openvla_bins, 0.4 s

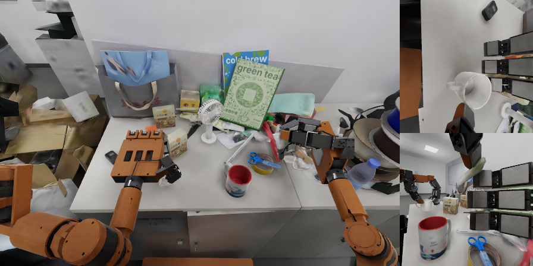R 247 5 585, -100 -3 5, -4 -14 -99, 11, tips -134 -61 123, -116 -78 115, -87 -99 113, -67 -125 102. L -113 129 645, 16 75 64, -70 -37 61, 49, tips -132 57 131, -150 121 126, -117 140 128, -93 165 116. Base. Head 0 46. Camera 656, 1 -69 -72

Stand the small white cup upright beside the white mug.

128 128 128 128 128 128 22 128 128 128 128 128 128 128 128 128 128 128 128 146 130 127 128 140 140 101 128 128 128 128 128 128 128 128 128 128 128 128 128 128 128 128 128
